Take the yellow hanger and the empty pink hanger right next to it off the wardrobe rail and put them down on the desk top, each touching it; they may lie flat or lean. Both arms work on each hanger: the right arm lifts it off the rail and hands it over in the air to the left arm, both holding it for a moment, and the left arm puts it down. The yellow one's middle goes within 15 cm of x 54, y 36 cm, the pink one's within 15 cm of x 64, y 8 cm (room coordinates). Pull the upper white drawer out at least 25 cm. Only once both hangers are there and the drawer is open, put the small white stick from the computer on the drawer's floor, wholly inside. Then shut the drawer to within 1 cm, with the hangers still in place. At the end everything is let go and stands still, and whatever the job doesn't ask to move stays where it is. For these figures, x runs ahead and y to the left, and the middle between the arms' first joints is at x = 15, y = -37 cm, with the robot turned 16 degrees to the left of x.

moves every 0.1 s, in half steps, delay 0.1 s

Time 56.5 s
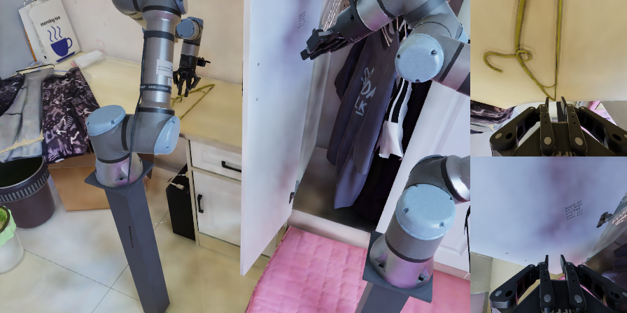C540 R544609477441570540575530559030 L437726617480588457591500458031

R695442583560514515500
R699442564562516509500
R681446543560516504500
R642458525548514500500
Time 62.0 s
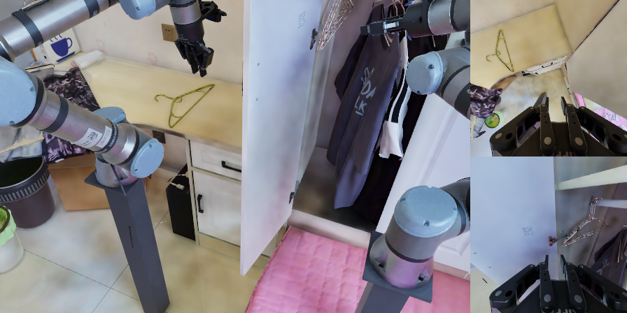C540 R580598491442543569579508561030 L470639508512599513575500434031

R488504598541492468500
R486508616549490461500
R488514630555490454500
R487520639561490447500
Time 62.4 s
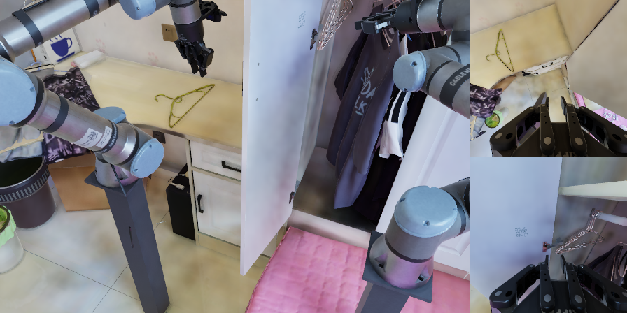C540 R579598502444538574576489564030 L470639508511599513575500434031

R490528645565490441500
R493538647569492435500
R495546647570494433500
R499554641571496430500
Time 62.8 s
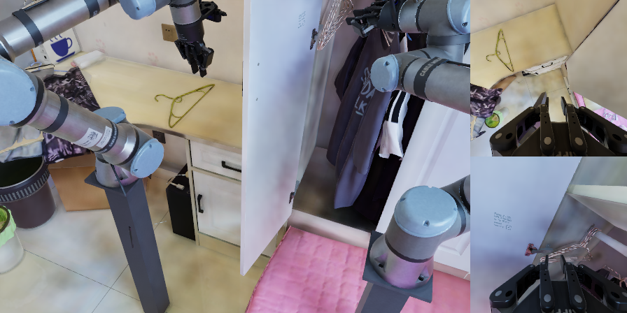C540 R577601521450529581565450558030 L470639508511599513575500434031

R504562632570498428500
R508570622568502427500
R514576609566504428500
R518580596562506430500
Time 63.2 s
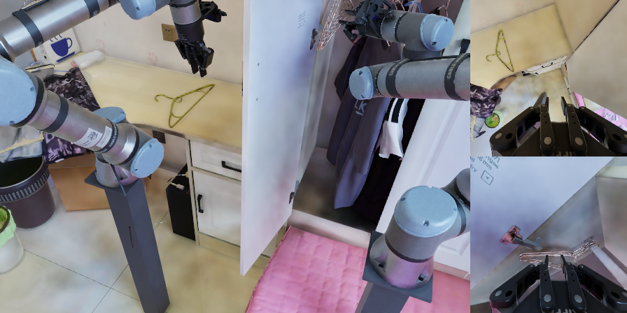C540 R578608537456518588545419539030 L470639508511599513575500434031

R520580582556508432500
R523580568552510436500
R524576555545510441500
R524570542539510447500
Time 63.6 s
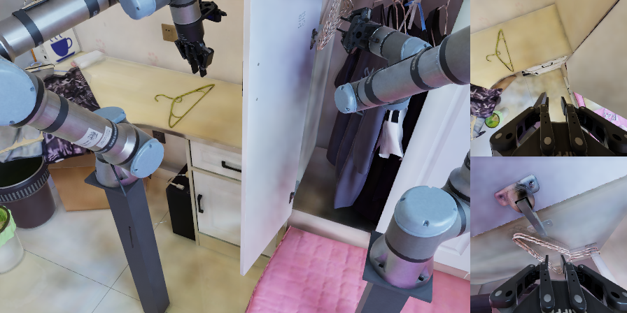C540 R579616546462509592524405519030 L470639508511599513575500434031

R524560531534510456500
R521550524526508463500
R515538516520506475500
R511526511512504482500
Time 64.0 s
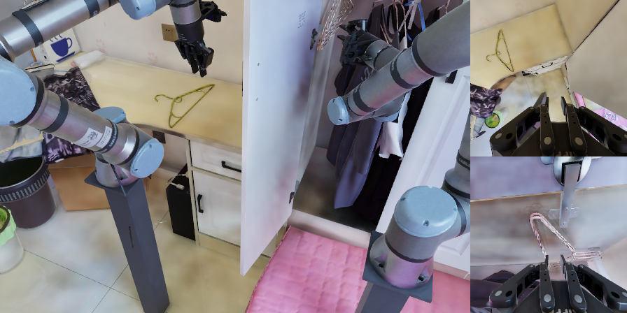C540 R582624550467501594503400503030 L470639508511599513575500434031

R507516506507504491500
R503510503502502495500
R503506501
R501504502
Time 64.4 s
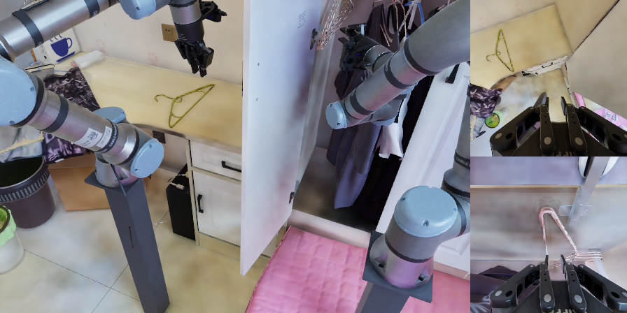C540 R583626551468500595499400500030 L470639508511599513575500434031

hold
hold
hold
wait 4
R496506506503500501490
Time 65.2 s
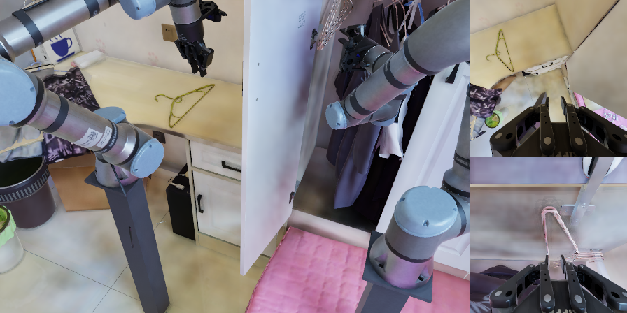C540 R583627551468501595499400500030 L470639508511599513575500434031

R493514514502500499490
R493514514502500499490
R489520520
R488524524
